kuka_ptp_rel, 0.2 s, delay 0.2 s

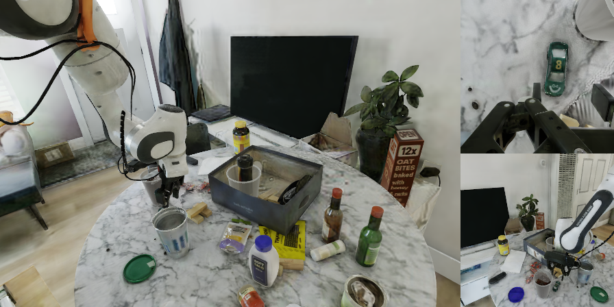R joints 8 35 11 -121 15 156 74, 524 213 58, -7 21 -98, 95 33 1, 57. Camera 156 -416 590, 65 59 -47, 64 -76 -7

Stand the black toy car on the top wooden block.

PTP_REL {A1 0.09, A2 0.02, A3 -0.08, A4 0.00, A5 0.08, A6 -0.01, A7 -0.23}
GRIP(57.6)
